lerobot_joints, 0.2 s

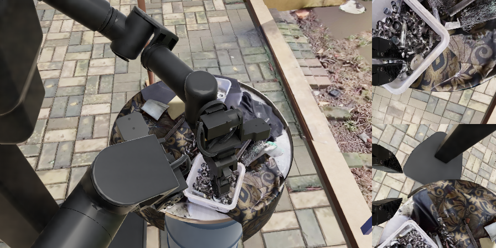R joints -62 -77 75 -142 -11 35 69, 267 -178 180, -15 31 -94, 91 42 -1, 45. L joints -52 4 -66 -70 133 13 80, 443 -105 56, 6 -16 -98, 35 -92 17, 5. Camera 327 -510 824, 4 64 -77, 100 -6 0
{"right_j1.pos": -61.9, "right_j2.pos": -77.0, "right_j3.pos": 74.6, "right_j4.pos": -142.2, "right_j5.pos": -11.0, "right_j6.pos": 35.1, "right_j7.pos": 69.1, "right_grip.pos": 43, "left_j1.pos": -51.5, "left_j2.pos": 4.2, "left_j3.pos": -66.1, "left_j4.pos": -69.6, "left_j5.pos": 133.1, "left_j6.pos": 13.4, "left_j7.pos": 79.9, "left_grip.pos": 5}

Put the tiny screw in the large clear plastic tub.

{"right_j1.pos": -61.9, "right_j2.pos": -77.0, "right_j3.pos": 74.6, "right_j4.pos": -142.2, "right_j5.pos": -11.0, "right_j6.pos": 35.1, "right_j7.pos": 69.1, "right_grip.pos": 43, "left_j1.pos": -51.5, "left_j2.pos": 4.3, "left_j3.pos": -66.4, "left_j4.pos": -69.5, "left_j5.pos": 132.8, "left_j6.pos": 12.8, "left_j7.pos": 79.6, "left_grip.pos": 19}
